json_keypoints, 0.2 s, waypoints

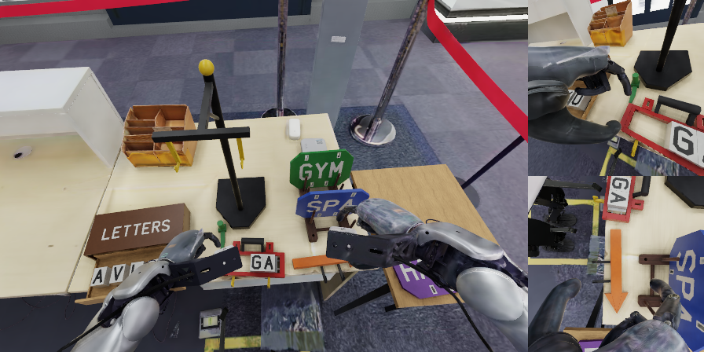R 395 -198 170, 0 32 -95, 100 6 2, 77, tips 72 59 133, 64 161 132, 38 110 68, 21 117 74, -1 120 70. L 401 91 64, 0 -46 -89, -100 -7 4, 46, tips 54 -91 137, 45 -156 139, 17 -115 74, -1 -124 83, -22 -128 77. Camera 227 -36 638, 58 0 -82, -4 -100 -3
{"right": {"points": [395.7, -236.1, 284.1, 347.2, -200.9, 169.5, 443.7, -194.9, 171.3], "thumb": [71.8, 59.1, 132.5], "index": [64.3, 161.4, 131.9], "middle": [37.6, 110.2, 68.0], "ring": [20.6, 116.6, 74.0], "little": [-0.9, 119.9, 69.7]}, "left": {"points": [400.9, 146.4, 170.7, 368.0, 89.0, 65.3, 434.0, 93.8, 62.8], "thumb": [54.4, -91.2, 137.1], "index": [44.7, -155.8, 138.7], "middle": [16.9, -115.4, 74.2], "ring": [-0.8, -124.4, 83.5], "little": [-22.3, -127.9, 77.2]}}

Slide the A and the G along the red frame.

{"right": {"points": [395.7, -236.2, 284.1, 346.4, -200.8, 169.5, 444.4, -194.8, 171.3], "thumb": [71.9, 59.6, 132.6], "index": [64.3, 161.8, 131.9]}, "left": {"points": [401.4, 134.2, 170.1, 367.5, 75.9, 65.3, 434.9, 80.3, 62.8], "thumb": [54.4, -91.4, 137.1], "index": [44.8, -156.3, 138.8], "ring": [-0.8, -124.4, 83.4]}}
